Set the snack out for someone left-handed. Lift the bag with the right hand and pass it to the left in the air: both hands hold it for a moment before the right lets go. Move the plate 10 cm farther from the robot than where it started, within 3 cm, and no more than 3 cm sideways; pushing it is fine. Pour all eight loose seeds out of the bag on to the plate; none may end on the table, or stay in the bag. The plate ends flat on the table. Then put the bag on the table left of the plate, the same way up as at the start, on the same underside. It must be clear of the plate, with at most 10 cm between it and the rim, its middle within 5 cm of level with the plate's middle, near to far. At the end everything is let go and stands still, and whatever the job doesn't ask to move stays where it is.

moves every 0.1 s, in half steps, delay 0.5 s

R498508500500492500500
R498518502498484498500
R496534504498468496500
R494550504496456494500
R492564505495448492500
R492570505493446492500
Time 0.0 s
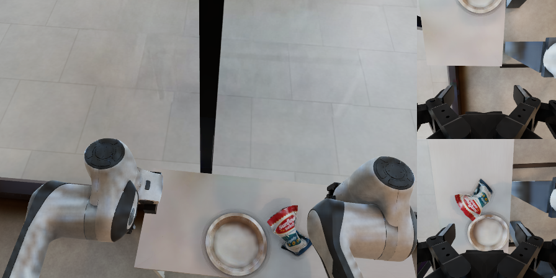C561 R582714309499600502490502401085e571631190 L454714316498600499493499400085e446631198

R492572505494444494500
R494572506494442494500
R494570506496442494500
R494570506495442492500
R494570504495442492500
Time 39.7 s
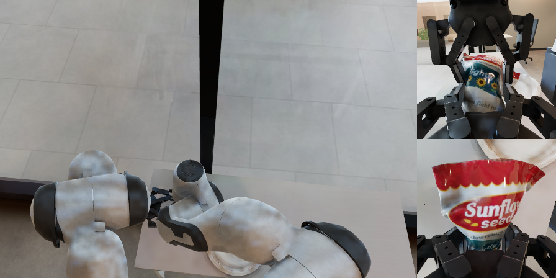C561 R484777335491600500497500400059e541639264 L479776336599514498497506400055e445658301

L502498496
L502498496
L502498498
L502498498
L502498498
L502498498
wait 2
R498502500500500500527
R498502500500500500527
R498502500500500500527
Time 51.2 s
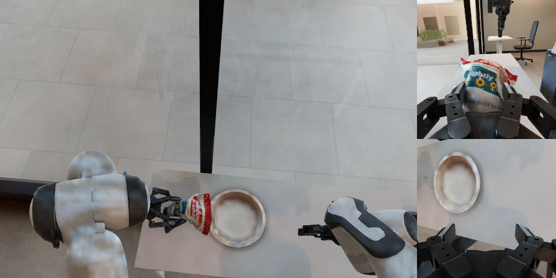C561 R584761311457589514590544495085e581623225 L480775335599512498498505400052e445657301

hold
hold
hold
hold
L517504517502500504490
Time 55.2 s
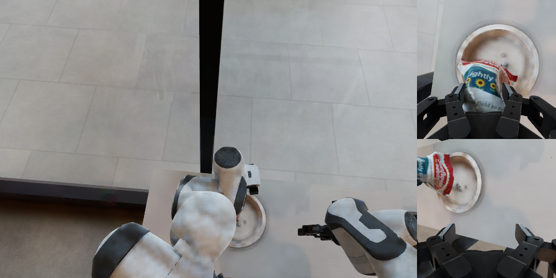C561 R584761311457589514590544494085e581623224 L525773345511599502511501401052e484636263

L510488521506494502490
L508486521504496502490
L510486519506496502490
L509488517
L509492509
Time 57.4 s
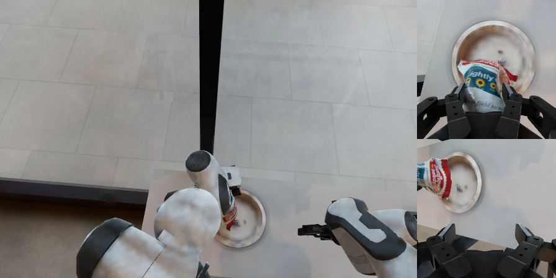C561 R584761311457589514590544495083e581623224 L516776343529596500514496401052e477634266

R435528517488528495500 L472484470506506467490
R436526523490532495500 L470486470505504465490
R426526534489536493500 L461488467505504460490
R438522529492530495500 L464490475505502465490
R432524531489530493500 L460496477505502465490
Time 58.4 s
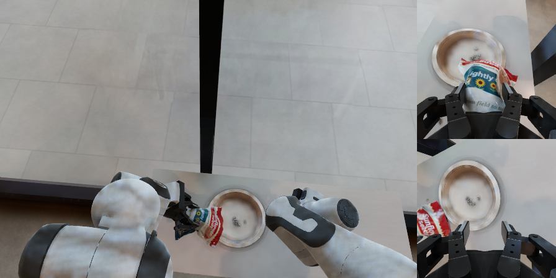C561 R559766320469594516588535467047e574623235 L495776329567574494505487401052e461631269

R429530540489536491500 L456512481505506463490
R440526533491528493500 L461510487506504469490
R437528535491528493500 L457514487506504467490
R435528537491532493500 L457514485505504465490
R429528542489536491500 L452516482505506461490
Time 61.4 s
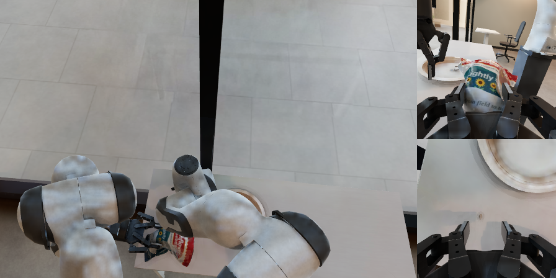C561 R487794348499600501530502405047e530653273 L466784314598518488490486402052e438660302

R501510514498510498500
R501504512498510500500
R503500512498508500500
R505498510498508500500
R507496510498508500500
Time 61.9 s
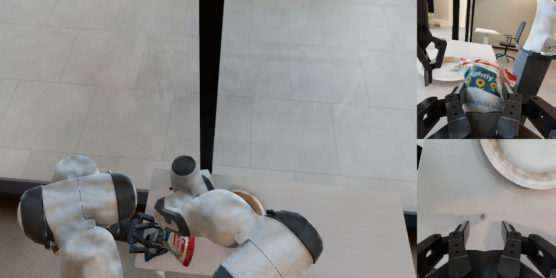C561 R485797349500600501527501404047e528655274 L466784314598518487490486402052e438660302

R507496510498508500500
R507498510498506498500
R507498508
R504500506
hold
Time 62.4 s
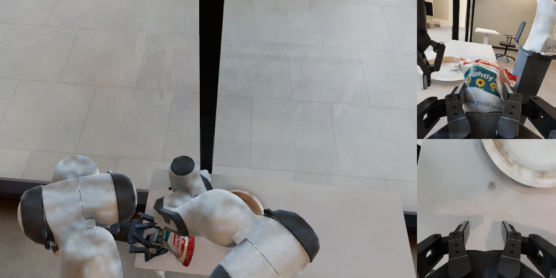C561 R484798349499600501526501403047e528657274 L466784314598518487490486402052e439660302

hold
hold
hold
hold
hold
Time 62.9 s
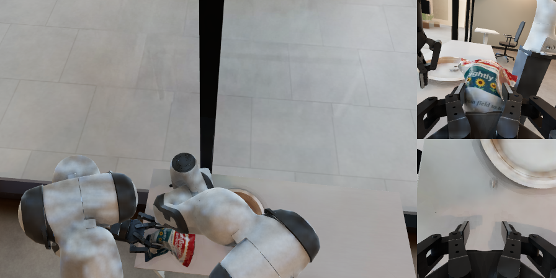C561 R485797350500600500523500403047e528657275 L466784314597518487490486402052e439660302

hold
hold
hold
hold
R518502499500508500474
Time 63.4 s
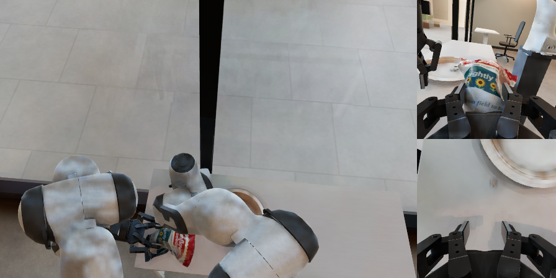C561 R485798350500600500523500403047e527657275 L466784314597518487490486402052e439660302

R536504499500516500474
R564510499500528500478
R588514497500538500488
R576512494500532502500
R562522493502524502500
R546532492502520504500
R527540492502514504500
R515546493502508504500
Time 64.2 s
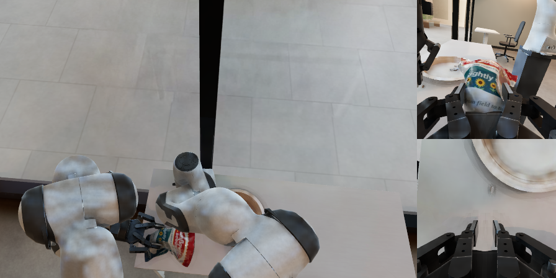C561 R490798351501600500515499401021e528657275 L466784314597518487490485402052e439660302

R506546494
R500542494
R496530498
R494518500
R494512502502500504493
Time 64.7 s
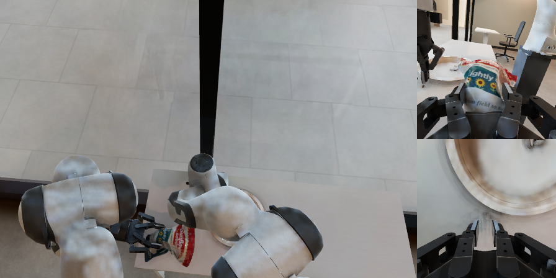C561 R500803351501600499500499400020e529658277 L466784314597518487490485402052e439660302

R494512502502500504493
R494512500
R494512500
R494512500
R494512498
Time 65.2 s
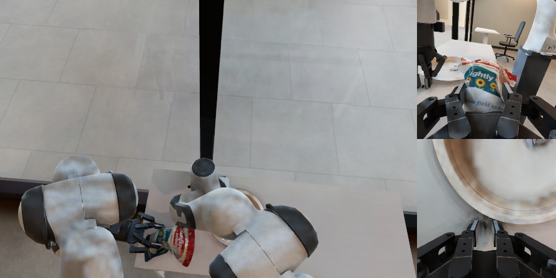C561 R501808350502600499499499400019e528661278 L466784314597518487490485402052e439660302

R494512498
R494510496
R494510496
R494510496
R494510496502498502494
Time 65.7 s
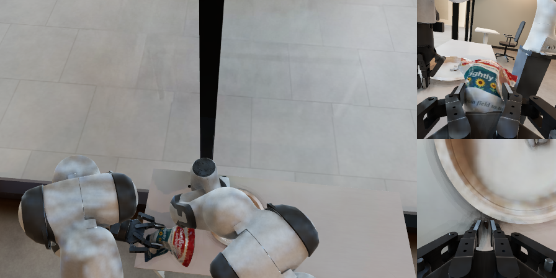C561 R501808351501600499498499400013e529661279 L466784314597518487490485402052e439660302

R494510496502498502494
R496510496
R498508494
R498508494
R498508494
R498508494
R498508494
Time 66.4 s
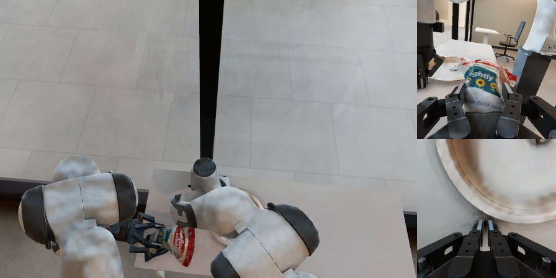C561 R501808351500600500498500400007e529661279 L466784314597518487490485402052e439660302

R498508494
R498508494
R498508494500498500493
R498508494500498500493
R498508494500498500495
R500508494500498500495
R500508494500498500495
R502508494
R502508494
R502508494
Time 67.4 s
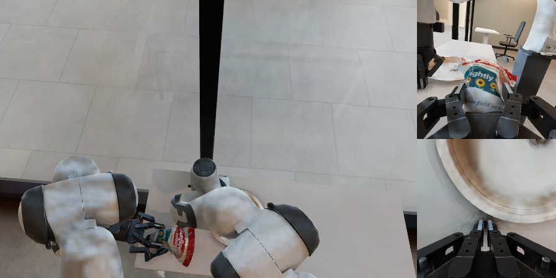C561 R500808351500600500498500400005e529661279 L466784314597518487490485402052e439660302

R504508494
R504492494
R504478494
R504456494
R504432494
R504422494
R505416492
R513428489
R517442487
R521456486
R523464488
R521466488
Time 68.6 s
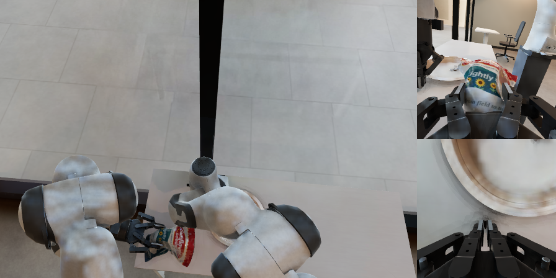C561 R499805352499600501499501400005e529659278 L466784314597518487490485402052e439660302

R521466490
R515466491
R510474493
R504484494
R502496496
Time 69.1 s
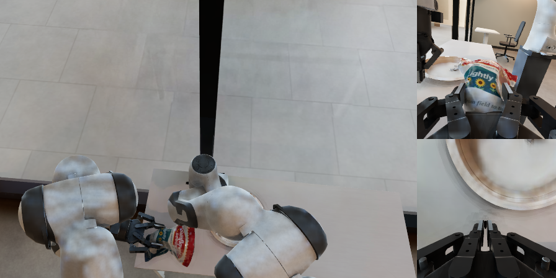C561 R498801352498600501499501400005e531656277 L466784314597518487490485402052e439660302

R500504500
R500508502
R498508504
R498508506
R498508506
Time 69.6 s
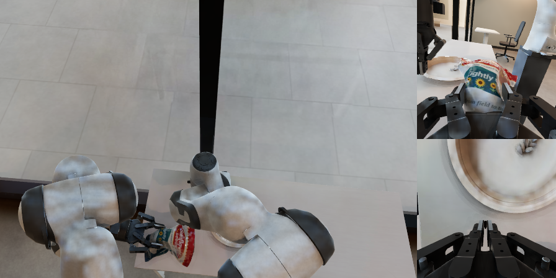C561 R500796351500600500499500400005e532653274 L466784314597518487490485402052e439660302

R498508506
R498508506
R496506506
R497504508
R495502508
R495500508
R496500506
R498500504
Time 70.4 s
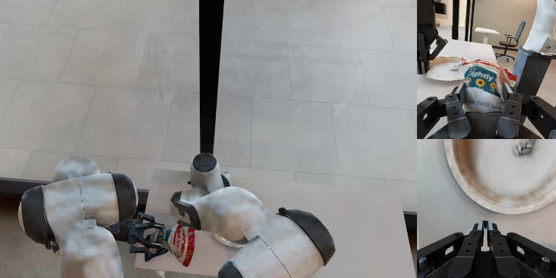C561 R501797350500600499499499400005e532653274 L466784314597518487490485402052e439660302

hold
hold
hold
hold
R523500492500496500495
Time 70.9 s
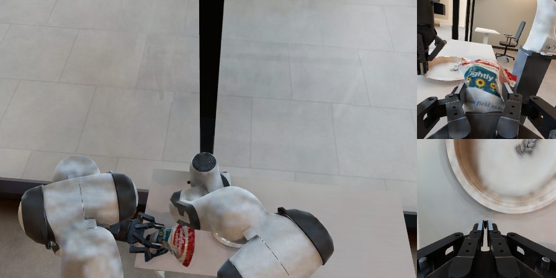C561 R500797350500600500499500400005e532653274 L466784314597518487490485402052e439660302

R547500482500492502495
R574500472500488502495
R595498461500484502495
R602490450498480502495
R575482452498484504495
R566492449498484504495
R562506449498482506495
R545506454498484504495
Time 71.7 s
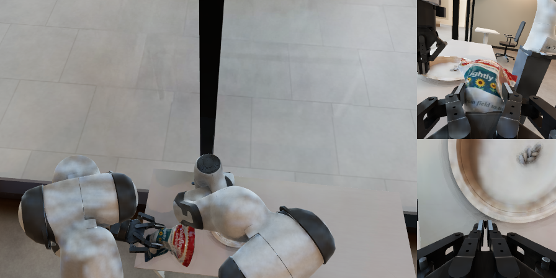C561 R506799351501600501501501400005e533653275 L466784314597518487490485402052e439660302

R529518464498488504495
R512526473498492504495
R498520480500494504495
R497516484500494504495
R499508486498496504520
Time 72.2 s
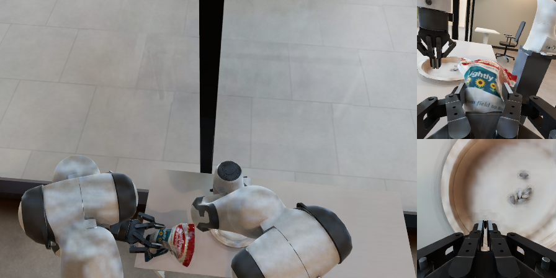C561 R521801346501600501509501400005e539650277 L466784314597518487490485402052e439660302

R501502488498496504520
R501498490498496504518
R501496492498496504509
R499496490
R499496490
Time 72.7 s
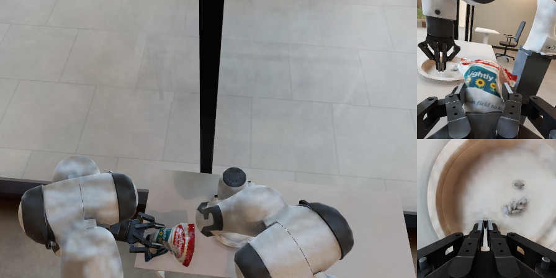C561 R523805344501600501511501401006e540651279 L466784314597518487490485402052e439660302

R499494492
R500494494
R500492496
R500492498
R500494498
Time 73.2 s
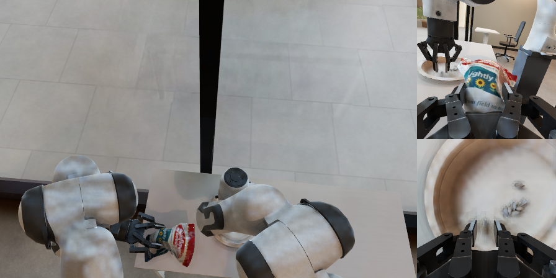C561 R523806343500600501513501401025e541652280 L466784314597518487490485402052e439660302

R500480498
R502466498
R502442498
R504424498
R506424496
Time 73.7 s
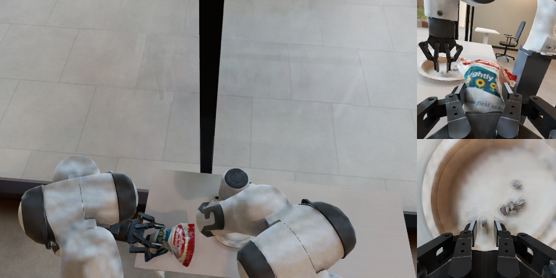C561 R523805342499600501513501401025e541651279 L466784314597518487490485402052e439660302

R508432493
R507458491498500494500
R507480489497500492500
R507496489497500492500
R507504491497502492500
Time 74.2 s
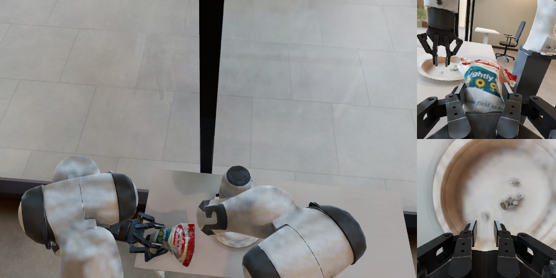C561 R522798343497600502513502401025e543647276 L466784314597518487490485402052e439660302

R508504495497502492500
R506504500497502492500
R504502500498502494500
hold
R498502504
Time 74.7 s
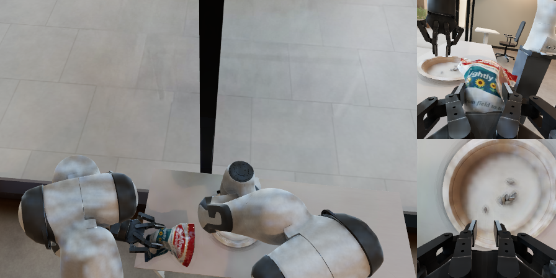C561 R522791343496600502514502401025e546642271 L466784314597518487490485402052e439660302

R498502506
R498502506
R498502506
R498502506
R498504504
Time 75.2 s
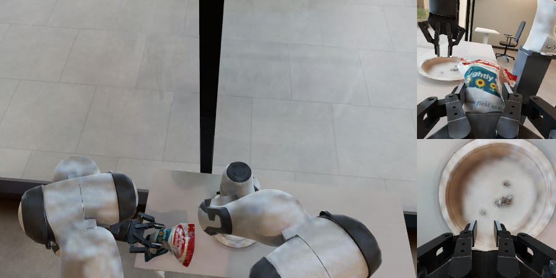C561 R523791341499600501513501401025e545642270 L466784314597518487490485402052e439660302

R500504504
R500506502
R500506502
R500504502
hold
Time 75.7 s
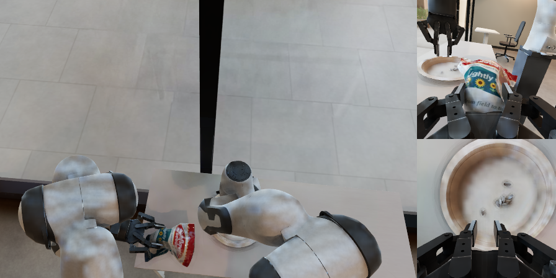C561 R523791342499600501513501401025e545642270 L466784314597518487490485402052e439660302

hold
hold
hold
hold
R513494493502492502540 L502502524500500498490
R525488486504486504540 L504506550498500496490
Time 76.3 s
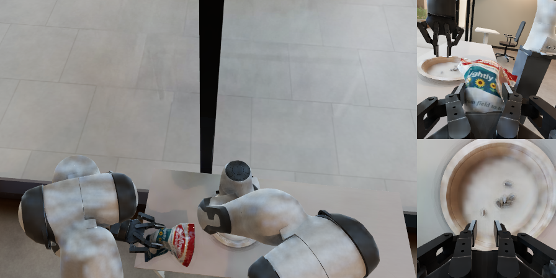C561 R523792342500600501513501401025e545642271 L466784314597518487490485402052e439660302

R536480479508478505540 L506508578496500494490
R546474470511472507540 L508512598493502492490
R549466462511468509537 L506516604491502491490
R537464463509474507527 L504514580491504489490
R539460463511472509518 L502516578491504487490
R539458461513470509509 L502518582491502487490
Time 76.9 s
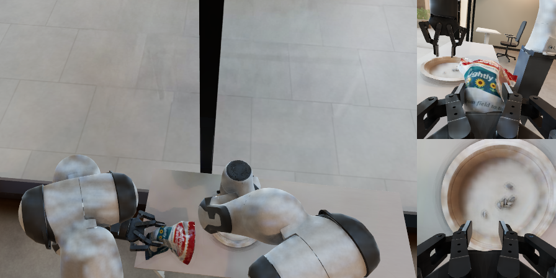C561 R525792343500600501516501401044e545642271 L466784317598519488491486401052e439660302

R545458456513466509500 L503520594489502485490
R537466461511476507500 L502516572491502487490
R547460458513472509500 L500530558493504488490
R555454454515464511500 L500546546493504488490
R568450447517456511500 L499556534493502488490
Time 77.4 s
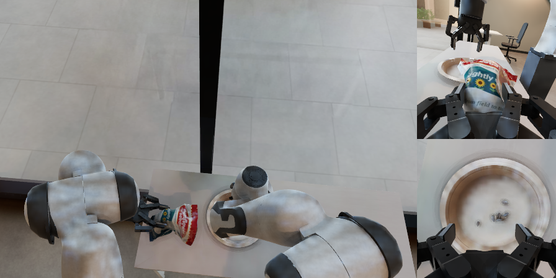C561 R532790340497600504529505404085e551639270 L468785331598518487490484402052e439664305

R582444444519452511500 L500560524493502490490
R590442443521450508500 L499544514495502490490
R590442443523448508500 L497526510495502490490
R590444441523448506500 L497510508497502492534
R587444437521446506500 L497500508497502492534
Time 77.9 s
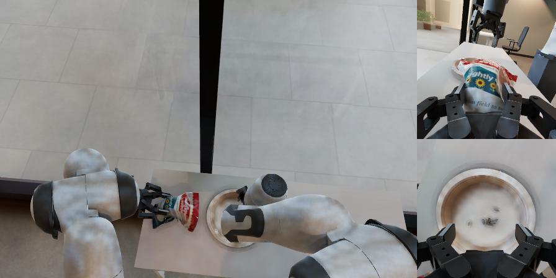C561 R539785336489599509547513413085e561634266 L469790344598515487489482402052e437674309

R585444437519446507500 L481498510498502494534
R583444437521448506500 L465496511498502494526
R579446438521450506500 L439484511498502494518
R577450438519452507500 L420472508496502496509
R558460447514464505500 L428474502496504496500
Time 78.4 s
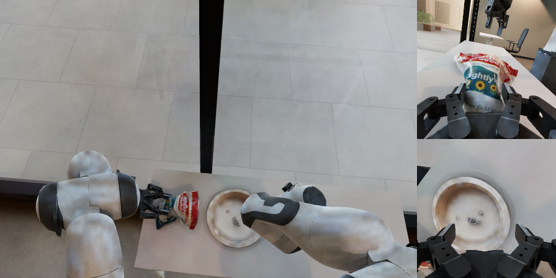C561 R554778329478596514569526432085e570628256 L469796346598513486489481402055e435681311

R556464448514464505500 L444460498496506498500
R554466450514464503500 L465450495496506498500
R550470450512466503500 L481446491496508500500
R549474454512470503500 L489450491496508500500
R541476457510474501500 L491458487496508502500
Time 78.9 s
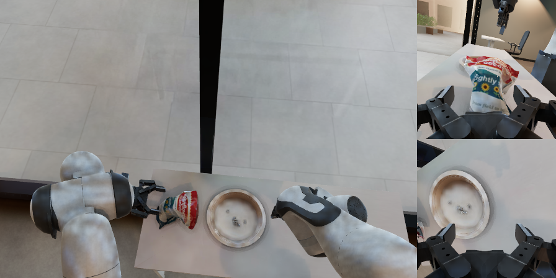C561 R568770322468593515584536459085e572624243 L463794349599511488491482402085e431682311

R533480459508476501500 L493466483496506500500
R525484464508480501500 L492474481496504500500
R519486466506482502500 L494478478
R514490471506488500500 L494482480
R514490471506488500500 L494484480496504500500
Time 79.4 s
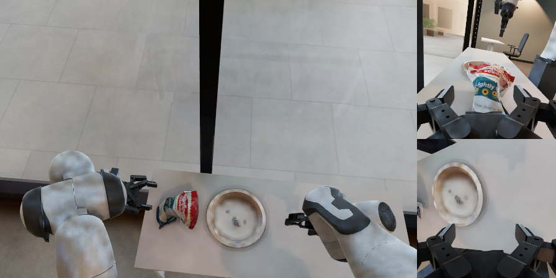C561 R577765317461591515588541478085e572623235 L457787351599510488490482402085e428679309

R514490471506488500500 L494486480496506500500
R516488469506486502500 L495488482496506500500
R516490471504488502500 L495488482496506500500
R512492475504492500500 L495490482496504500500
R506494479504494500500 L495490486
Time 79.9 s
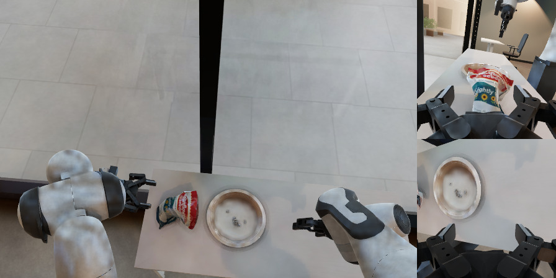C561 R581763315459590514589543487085e573622232 L456784351599510488490482402085e428677308

R503494482 L497494490
R501496482 L500496494
R501496482 L502500498
R501496482 L504502500
R501498486 L504502500
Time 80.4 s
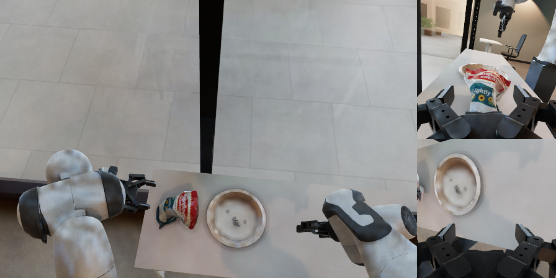C561 R583762313457589513589544492085e573622231 L456783350599509487489481403085e428676308

R501498490 L504502500
R500498496
hold
hold
hold
